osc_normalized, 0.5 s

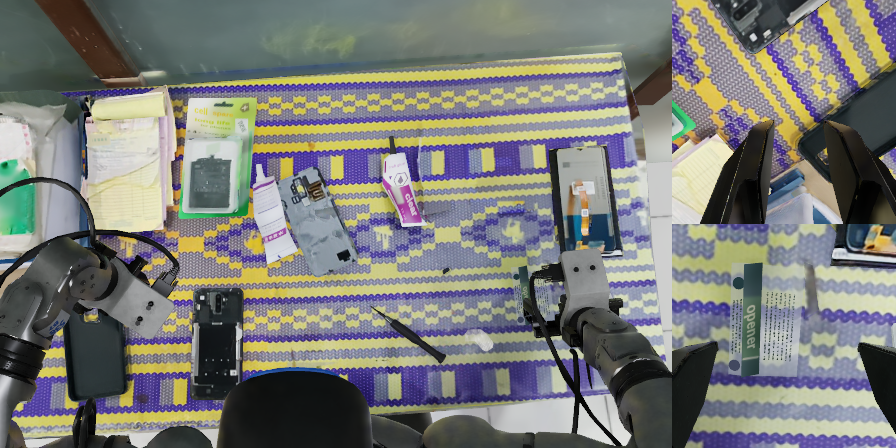R 177 -332 55, 38 1 -92, 6 -100 1, 79. L 203 233 120, -8 -11 -99, -81 59 0, 28. Camera 109 -22 937, 21 -1 -98, -4 -100 0

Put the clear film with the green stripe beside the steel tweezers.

[0.011, 0.043, -0.034, 0.001, 0.005, -0.022, -0.95, 0.000, 0.000, 0.000, 0.000, 0.000, 0.000, 0.28]
